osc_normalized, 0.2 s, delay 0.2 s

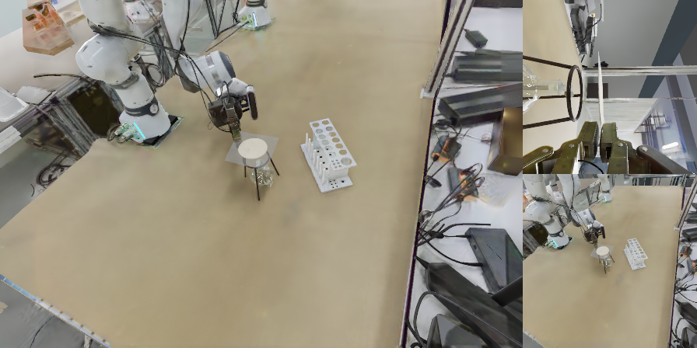R 476 -94 160, 60 -80 0, 1 0 100, 2. Camera 858 -601 713, -35 56 -75, 90 41 -12

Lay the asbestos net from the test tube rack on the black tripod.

[-0.006, -0.011, -0.093, 0.000, 0.000, 0.000, 1.00]
